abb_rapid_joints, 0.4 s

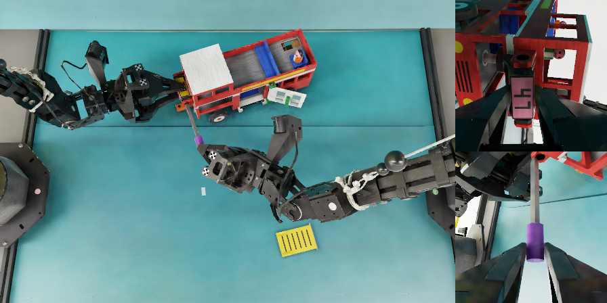R joints 8 24 27 66 -45 24, 71 54 107, 57 74 -35, 20 -54 -82, 13. L joints 40 18 61 21 -70 -94, 196 113 97, 34 -92 -18, 6 -17 98, 17. Camera -149 8 809, 29 1 -96, 0 -100 -1
T_ROB_R: MoveAbsJ [7.8,23.9,26.8,65.7,-45.4,23.7], vmax, fine, tool0;
T_ROB_R: g_MoveTo 13.3;
T_ROB_L: MoveAbsJ [39.5,18.3,61.3,20.9,-70.1,-93.7], vmax, fine, tool0;
T_ROB_L: g_MoveTo 17.1;

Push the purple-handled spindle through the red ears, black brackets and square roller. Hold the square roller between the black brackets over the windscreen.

T_ROB_R: MoveAbsJ [7.6,24.5,26.9,65.5,-45.2,23.7], vmax, fine, tool0;
T_ROB_R: g_MoveTo 0.0;
T_ROB_L: MoveAbsJ [39.5,18.1,61.3,20.9,-70.1,-93.6], vmax, fine, tool0;
T_ROB_L: g_MoveTo 0.0;
